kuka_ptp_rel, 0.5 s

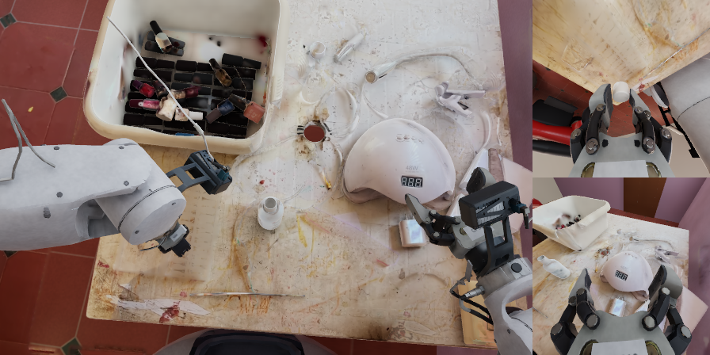R joints -117 -67 113 -134 -49 -23 40, 409 -246 173, 87 43 -23, 44 -90 -2, 104. L joints -9 -45 21 -121 -10 27 -70, 309 155 109, 0 0 -100, -68 -74 0, 28. Camera 169 -5 853, 32 3 -95, 8 -100 0

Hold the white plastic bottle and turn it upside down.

R: PTP_REL {A1 -5.17, A2 -3.34, A3 -6.71, A4 -1.43, A5 -7.86, A6 -4.27, A7 -8.06}
R: GRIP(91.6)
L: PTP_REL {A1 -0.53, A2 -8.23, A3 -3.82, A4 6.31, A5 -8.23, A6 12.10, A7 0.31}
L: GRIP(0.0)
